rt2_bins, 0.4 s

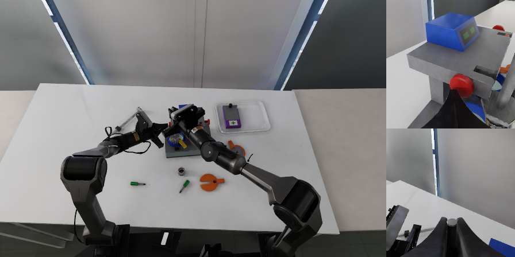R 386 92 312, 77 61 -18, 62 -78 0, 10. L 422 136 162, 59 -77 -25, -79 -61 -1, 0. Camera -107 9 960, 55 1 -84, 4 -100 1

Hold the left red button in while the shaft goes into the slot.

0 134 129 128 128 128 128 255 128 128 128 128 129 128 255
